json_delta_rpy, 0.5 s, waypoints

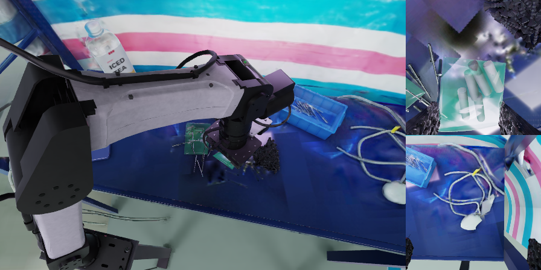R 276 -353 310, 45 2 -90, -1 -100 -2, 94. L 262 34 55, -3 7 -100, -56 -83 -4, 49. Camera 56 4 566, 43 18 -89, 21 -97 -10

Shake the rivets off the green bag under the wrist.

{"right": {"position": {"x": -0.1, "y": 0.0, "z": 0.2}}, "left": {"position": {"x": -28.1, "y": 6.6, "z": -22.9}, "rotation": {"roll": -2.3, "pitch": -0.5, "yaw": -2.2}, "grip": 0.50}}
